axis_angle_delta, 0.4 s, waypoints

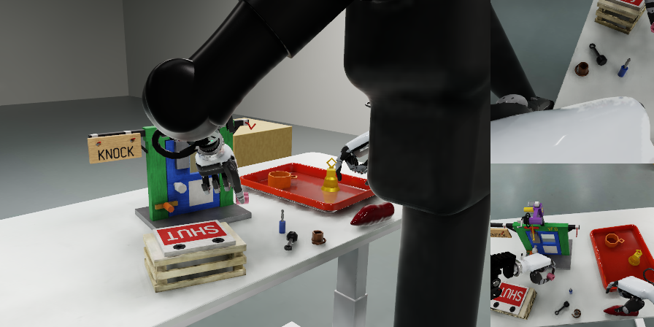R 236 -125 106, -20 74 -65, 96 27 1, 55, tips -28 96 193, -35 176 214, -42 112 160, -63 117 152, -84 123 145. L 357 93 82, -34 -40 -85, 83 -56 -7, 23, tips 22 120 188, 24 180 198, 32 129 148, 54 134 141, 75 138 136. Camera -334 658 391, 74 -62 -25, -64 -77 0

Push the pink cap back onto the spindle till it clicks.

right position: 0.0 -0.1 0.0; rotation: -0.56 -0.36 -0.75 0.1; gripper: 5.9; thumb: 0.0 0.1 0.0; index: 0.0 -0.1 0.0
left position: 0.8 8.7 8.2; rotation: 0.05 0.35 0.94 11.0; gripper: 0.0
